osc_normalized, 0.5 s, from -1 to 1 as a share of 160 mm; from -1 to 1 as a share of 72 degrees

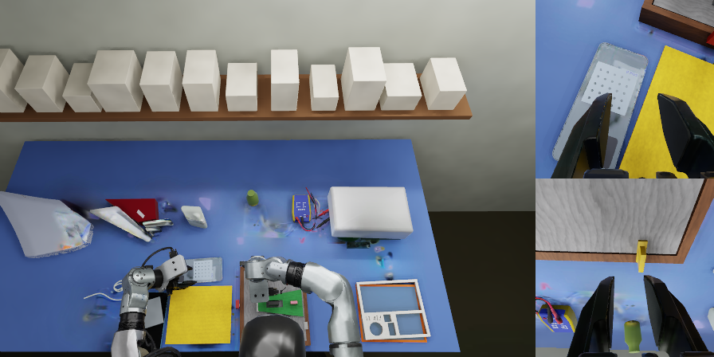R 290 56 71, 25 -1 -97, -7 100 -3, 24. L 255 252 76, 24 -66 -72, -91 -40 6, 37. Camera 49 15 1095, 46 2 -89, 4 -100 -1

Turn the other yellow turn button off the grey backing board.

[0.015, 0.074, -0.117, 0.004, 0.003, -0.008, 0.41, 0.001, -0.003, 0.005, -0.001, 0.003, 0.001, 0.12]
